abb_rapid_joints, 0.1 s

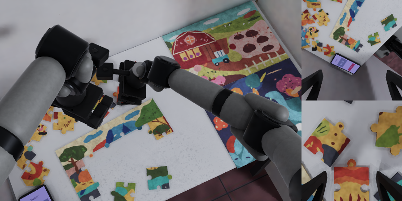R joints -41 5 -48 -60 0 36 -46, 553 37 21, 13 45 -88, 95 -30 -1, 69. L joints -99 42 -78 -93 84 82 -19, 395 147 315, -2 -3 -100, -69 -73 3, 89. Camera 46 102 1095, 39 -12 -91, -28 -96 0
T_ROB_R: MoveAbsJ [-41.4,5.1,-48.0,-59.7,0.3,36.5,-46.1], vmax, fine, tool0;
T_ROB_R: g_MoveTo 69.0;
T_ROB_L: MoveAbsJ [-99.1,42.3,-78.2,-92.8,83.9,82.0,-19.4], vmax, fine, tool0;
T_ROB_L: g_MoveTo 89.4;

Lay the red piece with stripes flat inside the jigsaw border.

T_ROB_R: MoveAbsJ [-40.9,4.2,-47.7,-58.3,-0.6,35.5,-46.1], vmax, fine, tool0;
T_ROB_R: g_MoveTo 69.4;
T_ROB_L: g_MoveTo 89.2;
